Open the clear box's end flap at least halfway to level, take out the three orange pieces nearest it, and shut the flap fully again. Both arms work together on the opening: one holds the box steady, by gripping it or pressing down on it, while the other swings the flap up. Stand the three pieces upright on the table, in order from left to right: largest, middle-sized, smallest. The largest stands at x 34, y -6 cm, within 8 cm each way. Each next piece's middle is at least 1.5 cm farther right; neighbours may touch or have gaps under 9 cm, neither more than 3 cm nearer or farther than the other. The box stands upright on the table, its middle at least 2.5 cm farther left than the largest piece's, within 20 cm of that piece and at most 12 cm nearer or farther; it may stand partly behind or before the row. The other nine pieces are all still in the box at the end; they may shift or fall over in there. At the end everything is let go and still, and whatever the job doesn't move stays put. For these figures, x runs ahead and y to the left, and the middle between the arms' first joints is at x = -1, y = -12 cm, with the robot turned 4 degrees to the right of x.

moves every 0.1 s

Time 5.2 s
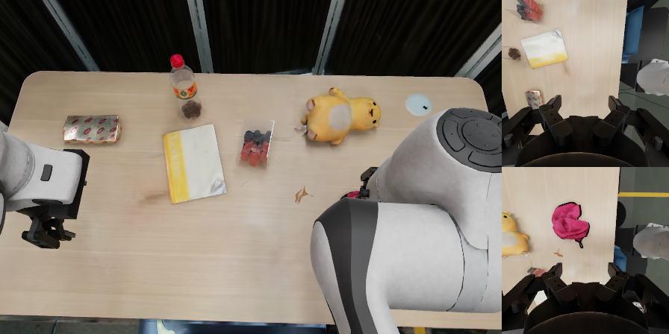C568 R547652284499600500495500400085e543568166 L424650291501600503495503400085e417568171

R500500500500492500500 L510501508499508499500
R500500500500485500500 L520502516498516498500
R500500500500478500500 L530504524497523498500
R500500500500475500500 L537507530496527497500
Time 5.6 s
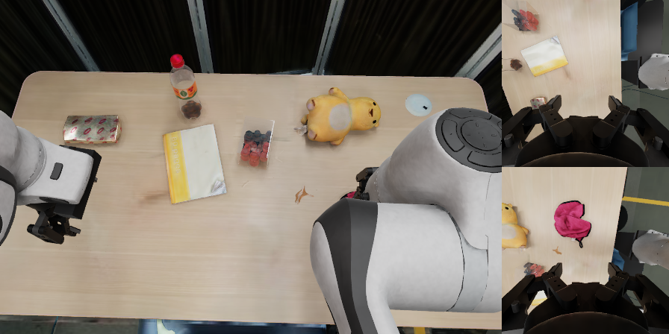C568 R547652284499600500508500400085e544568166 L429649294501600502481502402085e416567175

R501500500500473500500 L540511534495528496500
R501500500500473500500 L541514536494528496500
R501500500500473500500 L540517537494527496500
R501500500500473500500 L540518538494527497500
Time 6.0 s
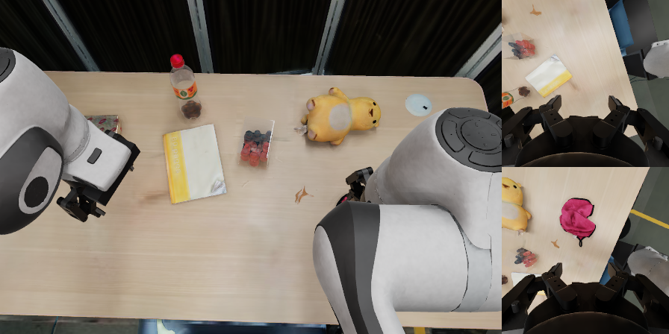C568 R547652284499600500533500406085e547568166 L441652302502600497455498411085e416562188

R501500500500480499500 L530515530495520497500
R501500500500480499500 L530515530495520497500
R501500499500479499500 L531516530496520497500
R501500499500482500500 L527513527497517497500
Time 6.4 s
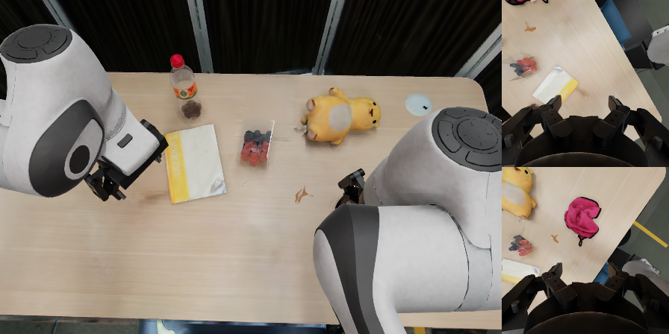C568 R547652284499600500551500414085e549568166 L449656309502600492437495422085e418560202

R502500499500481500500 L531515528496518498500
R502500499500480500500 L533518530496520498500
R502499499500482500500 L531516527496518498500
R501499499500481500500 L534519529496519498500
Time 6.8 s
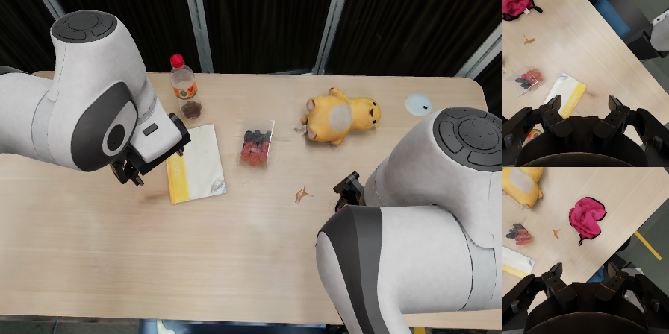C568 R547652284499600500564500424085e551568166 L457660315501599489424494435085e421560213

R501499499500480500500 L536520531495520499500
R501499499500482500500 L533518528496518499500
R501500499500481500500 L535520529495519499500
R501500498500480499500 L535521530495520500500
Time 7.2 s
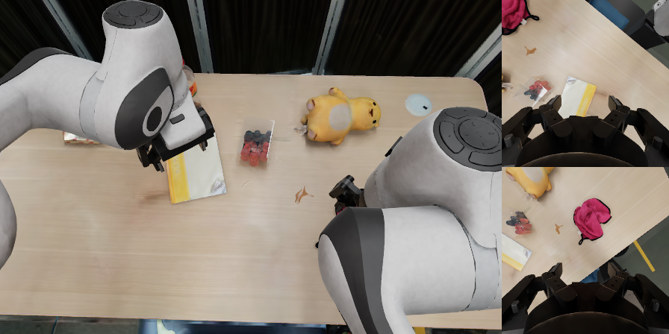C568 R547652284499600500577501436085e553568166 L467665322499599487414493450085e426562224

R501500498500481499500 L532519528495519500500
R501500498500481499500 L533520529495519501500
R501500498500480500500 L533521529495520502500
R501500498500481500500 L530519528495519503500
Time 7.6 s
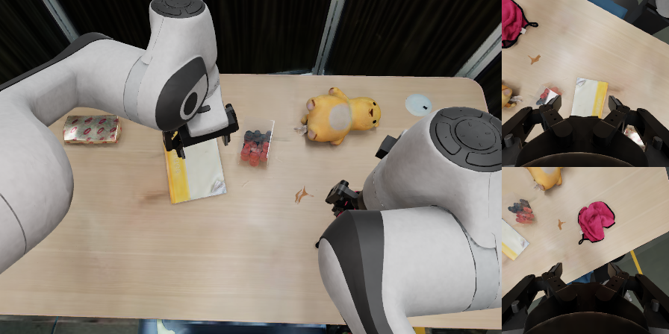C568 R547652284500600500586500448085e555568166 L475669328497599485407492464085e431565234

R501500498499481500500 L531521529495520503500
R501500497499481500500 L532523530495520503500
R501500497499481500500 L531523530496520503500
R502499497500481500500 L531526530496519503500
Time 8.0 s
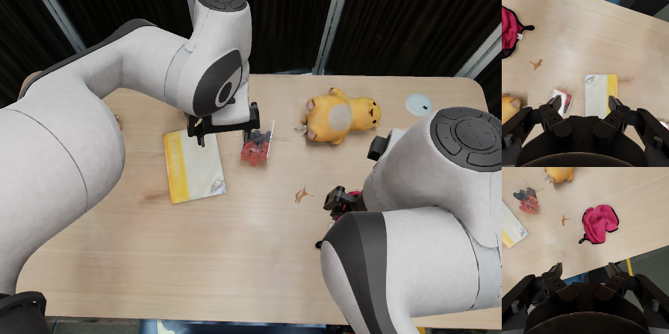C568 R547652285499600500594501466085e558569166 L486676336492598483402490485085e438572247

R502499497500480499500 L532528530496519503500
R502499497500481499500 L529527529496517503500
R501499497499480500500 L529527529496516504500
R501500496499481500500 L527526527496515504500
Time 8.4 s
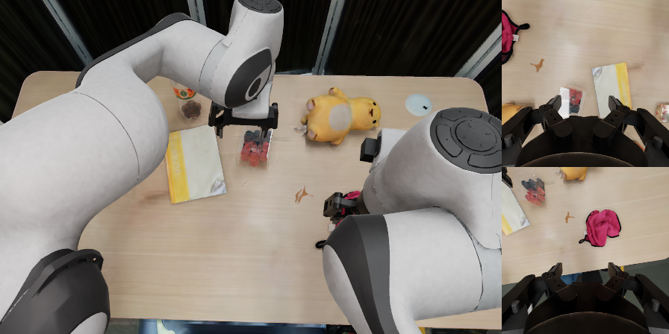C568 R547652285500600501598500481085e559569166 L494682342488598483401488499085e444580255

R501500496499482500500 L524523525497514503500
R502500496499486499500 L519518520497511502500
R502500496499488499500 L515515517497509502500
R502500495499489499500 L511512515498508502500
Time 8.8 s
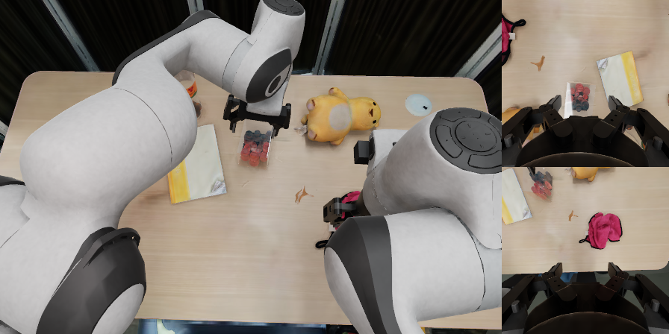C568 R547652285500600501600500496085e561569166 L501688348485597483402486511085e449589262

R502500495498489500500 L510510513498507502500
R501500495498490500500 L509510511498506502500
R502500495498492500500 L508509509498505502500
R502500496499492500500 L507509508498505502500
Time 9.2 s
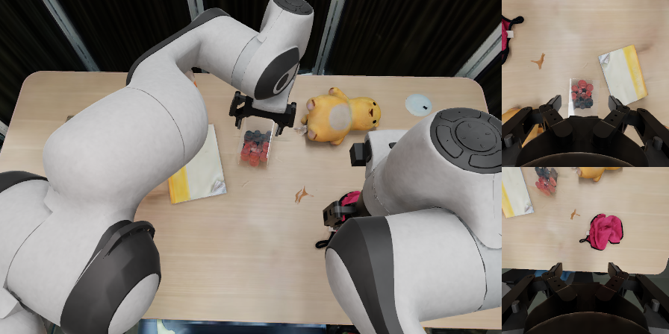C568 R547652285500600501600500502085e562569166 L504690350484597483402486515085e451593265

R502500496499493499500 L506508507498505502500
R502499496499493499500 L506508507499505502500
R501500496499494499500 L505507506499505502500
R501500495499495500500 L503505504499504502500
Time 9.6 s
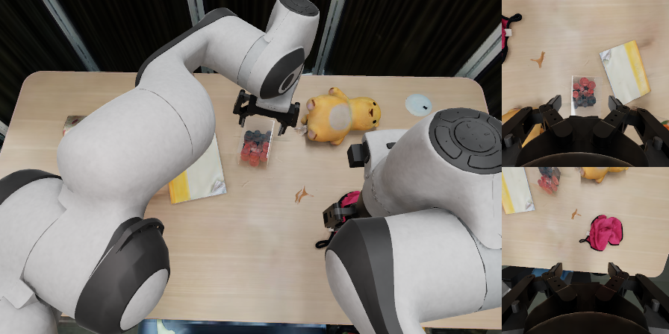C568 R547652285500600501600500507085e563570166 L506692352482597484403486518085e453596267

R502500495498496500500 L501504503498503502500
R502500495498497500500 L499503502498502502500
R502500496 L499502501
R501499498 L499502501
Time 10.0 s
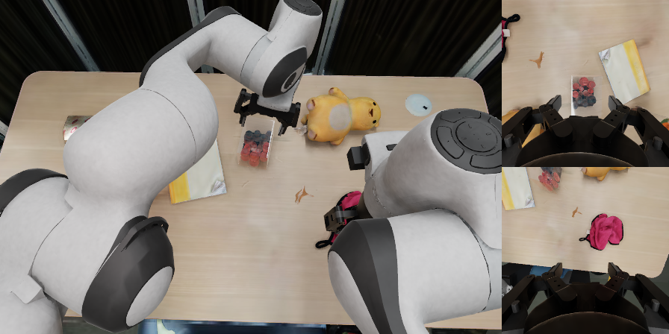C568 R547652284500600500600500510085e564570166 L506692353481597483403484520085e454598267

L500502501
hold
hold
hold
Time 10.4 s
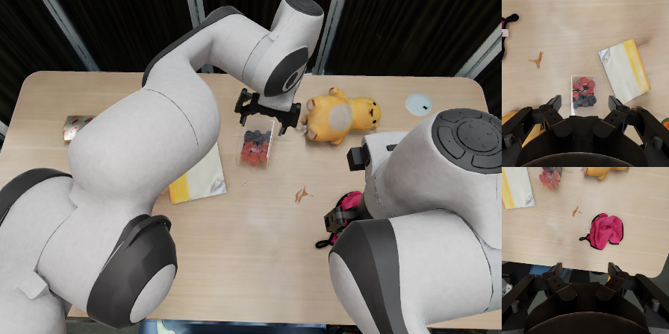C568 R547652284500600500599500510085e564570166 L506693353480596482404484521085e454599268

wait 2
L499506503
L499514507
L499520511
L499525515501499499500
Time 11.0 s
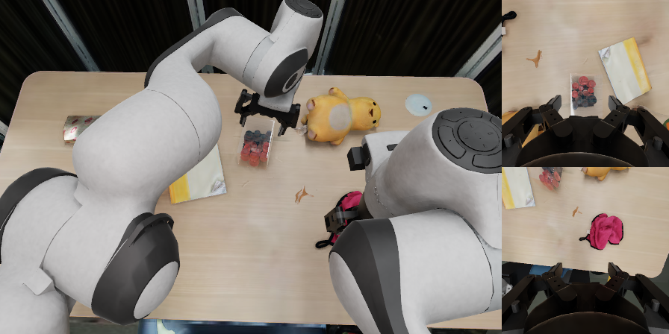C568 R547652284500600500599500510085e564570166 L506696354480596482404484521085e455601269

L500528513
L501529511
L501526509
L502523508
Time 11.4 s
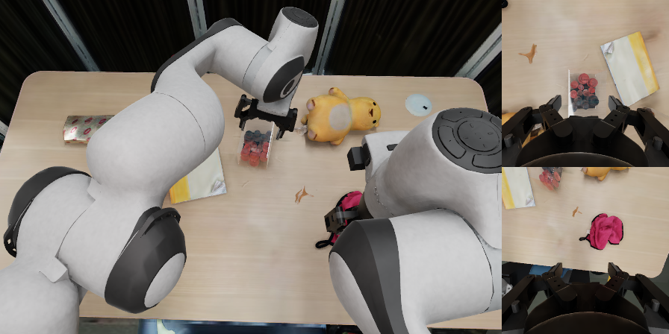C568 R547652284500600500599500510085e564570166 L505703355480596481404484521085e455605271

L498515508
L494508508
L491503509
L489501508
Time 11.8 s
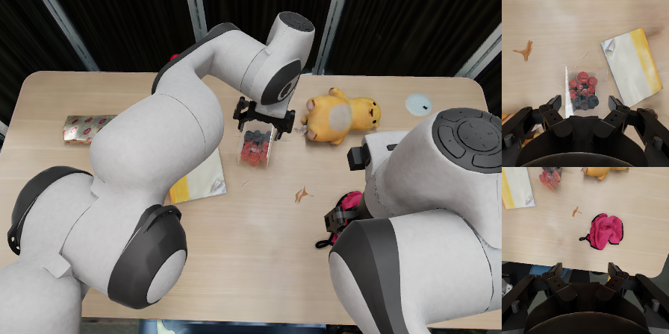C568 R547652284500600500599500510085e564570166 L504706356480596481403484520085e455607272

L490503507
L491504505
L492508503
L491512502
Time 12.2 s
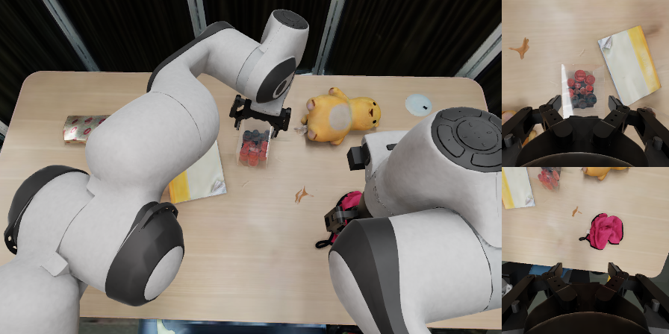C568 R547652284500600500599500510085e564570166 L502707358480596481403484520085e454607273

L492515502501500497500
L493516502501500494500
L494516502500500493500
L496513500500499492500
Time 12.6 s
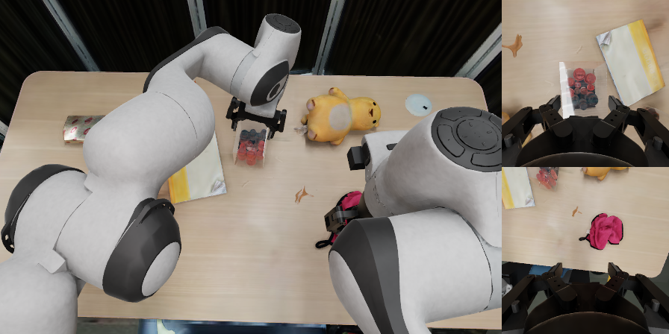C568 R547652284500600500599500510085e564570166 L500710359482597481403486521085e452607274

L499512498499499490500
L502512497499499488500
L503512496499499487500
L502508496499498489500
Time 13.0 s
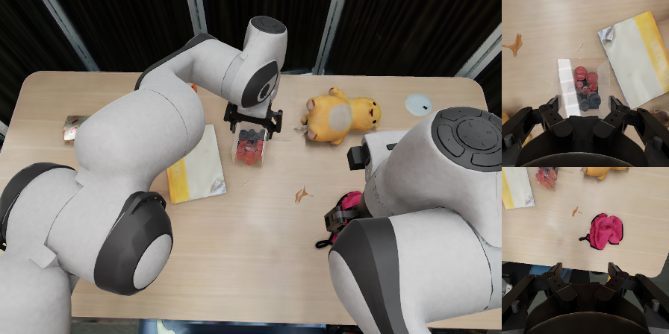C568 R547652284500600500599500510085e564570166 L499713359490597480403494522085e450607275

L502505496500498492500
L502501496500498495500
L503500496501499496500
L503500495501499496500
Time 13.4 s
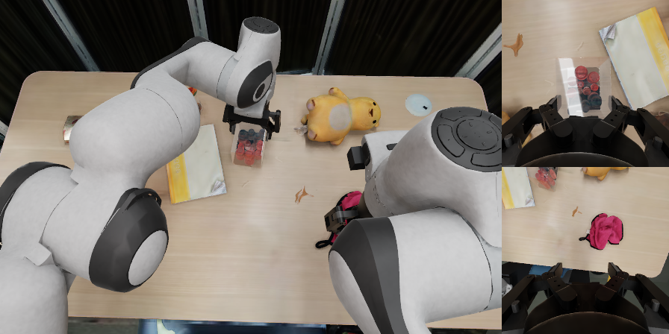C568 R547652284500600500599500510085e564570166 L499714359493598479402497521085e449607276

L503500496501499496500
L501499495500499497500
L499498494
L498497495
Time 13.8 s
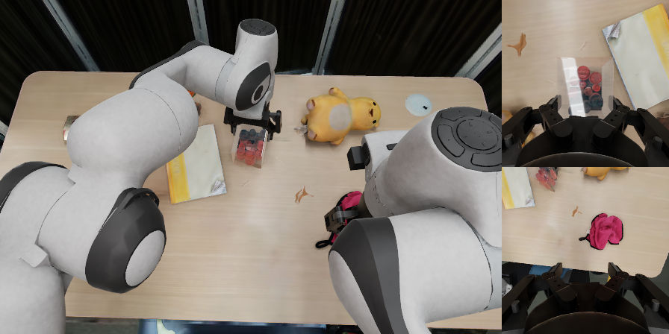C568 R547652284500600500599500510085e564570166 L500715359496598480402500520085e448606275

L498497497
L499498499
hold
hold
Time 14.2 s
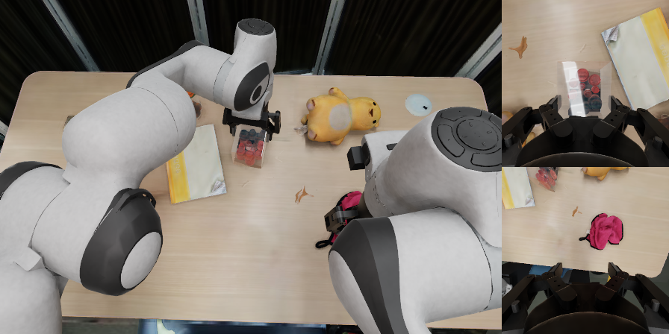C568 R547652284500600500599500510085e564570166 L500714358496598479402500520085e448604275

L501502501
L501502501
L501502501
L501502502
L501502502
L501502502
L501502502
L501502502500500500460
L501502502500500500460
L501502502500500500460
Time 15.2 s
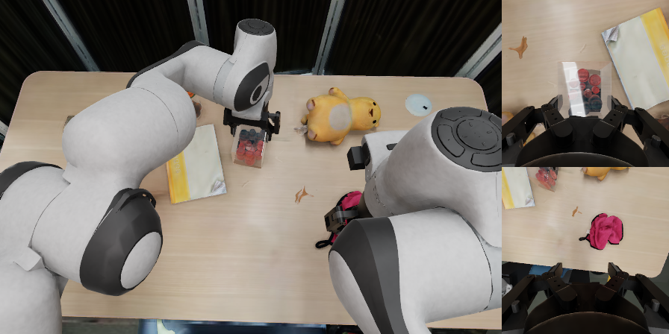C568 R547652284500600500599500510085e564570166 L500714358496598479402500520080e448604275

L501502502500500500460
L501502502500500500460
L501502502500500500460
L501502502
L501502501
L500502501
L500502501
L501494497500498500490
L501486493500497500490
L503482481500492500490
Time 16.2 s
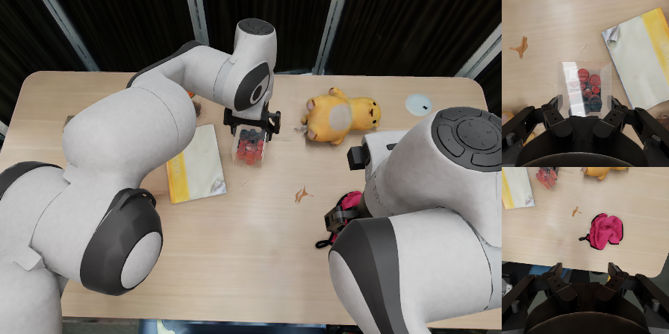C568 R547652284500600500599500510085e564570166 L500714358497598479402501520080e448604274

L504479470500487501490
L504477456500481501490
L503477445500478502490
L499479451501482502490
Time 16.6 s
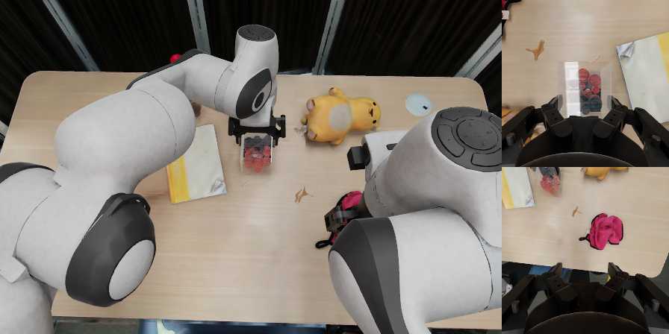C568 R547652284500600500599500510085e564570166 L504712350501598478400502505080e447598271

L496480447501481503490
L496482445501479502490
L495483450501481502490
R500501502505493501500 L494484446501478502490
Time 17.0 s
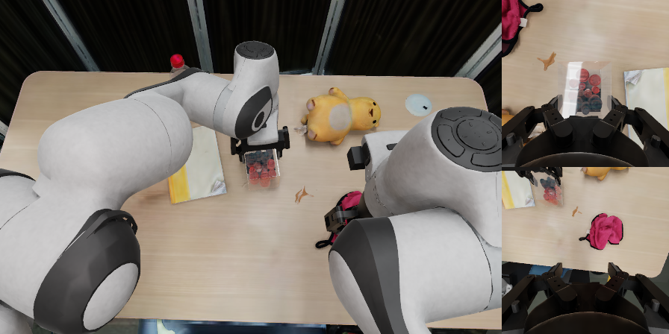C568 R547652284500600500599500511085e564570166 L506710339504597478401502488080e446590265

R499502503509487502500 L494485443501475502490
R499502503509487501500 L493485453501480502490
R500505502511484502500 L489486452501479503490
R500507503513481503500 L487486451501476502490
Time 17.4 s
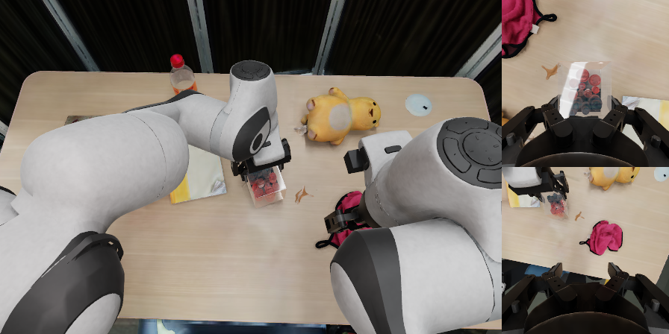C568 R547652286499600507598500521085e566572163 L507710328508597479405501468080e445583259

R500510505515477505500 L480487448501472502490
R498511505516475507500 L474487445501470502490
R496513505516474508500 L466486445501470502490
R493513505516474509500 L460486447502469502490
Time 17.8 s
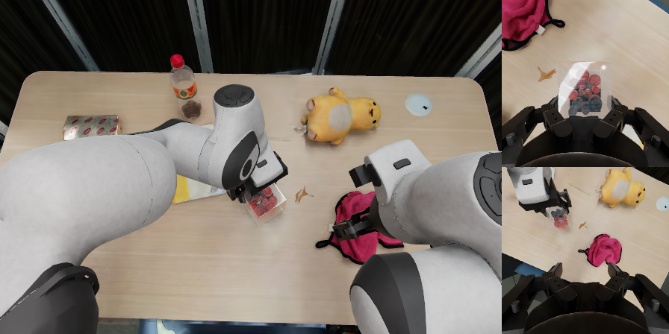C568 R549654288491598519591500541085e570576159 L503710317513597481417500444080e442577251

R491514506515474509500 L456485451502469502490
R489514507515474510500 L453486455502469502490
R483517509515474511500 L451486461502469502490
R477519511515474512500 L451487465501469502490
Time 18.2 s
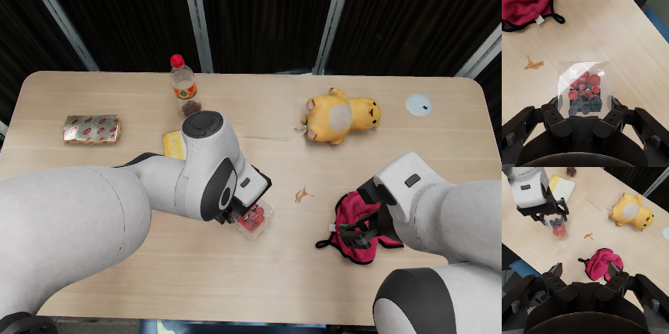C568 R548658291477593528579501561085e578581157 L494710307518597485436500423080e438570242

R468523512514475512500 L450487469501469502490
R462526513514475513500 L449488471501469502490
R457528514512476513500e548513537 L449488473502470502490
R455530514511477513500 L450488475502471501490
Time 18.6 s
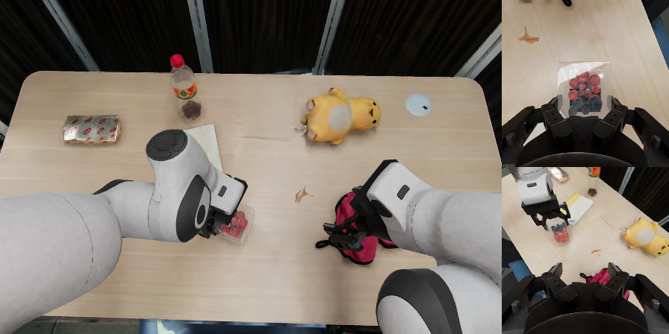C568 R539664295459585532564501577085e589584163 L482709302520598490460499408080e434566235

R462525511509482510500 L459488478501477501490
R463526511508483509500 L460489481501478501490
R463528511507483508500 L461489483501478501490
R464528511507484507500 L462490485501479501490
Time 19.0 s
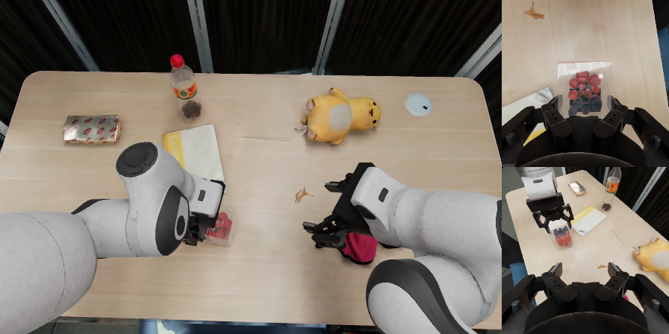C568 R529671298445578531551502586085e599587175 L472709300521598495479499402080e431564230

R461530511506483508500 L460491486501479501490
R460530512505483508500 L460491487501479500490
R460531513505483508500 L460491488501479500490
R459532513504483508500 L459493488501479500490
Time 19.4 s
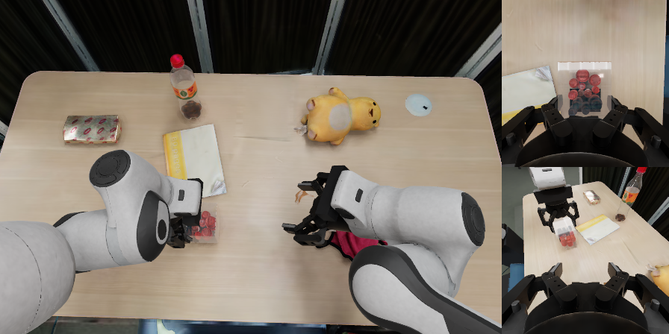C568 R520678300436572526539501592085e607590189 L464709300521598498495499400080e428563227

R458532512504483507500 L459494488501479500490
R457532511503483508500 L458495487501479500490
R467522509503488506500e516530552 L469494488501484500490
R467522508502487507500e515535550 L471495488501486500490
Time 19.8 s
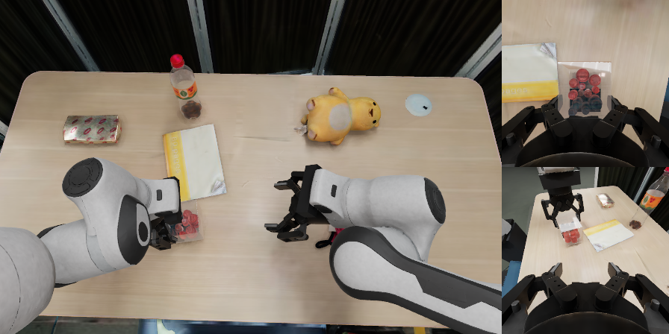C568 R508688303429568516523501597085e611596210 L452709299520598502514499401080e426562225

R465523507503486508500 L473495488501488500490
R461527506502484508500 L471496488501487500490
R456531505502483508500 L472498488501489500490
R453533504501482508500 L475500489501491500490
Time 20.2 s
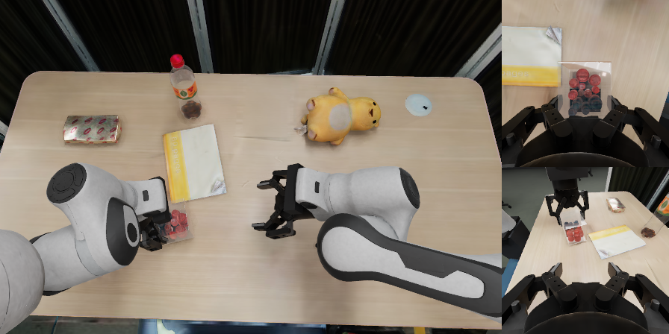C568 R501694305425565509513501599085e613603221 L446710299520598504522499402080e425562225

R456531503501483507500 L480500489501493500490
R456532503500484507500 L486502490501496500490
R457533502500486507500 L490503491
R461531501500488506500 L492504491
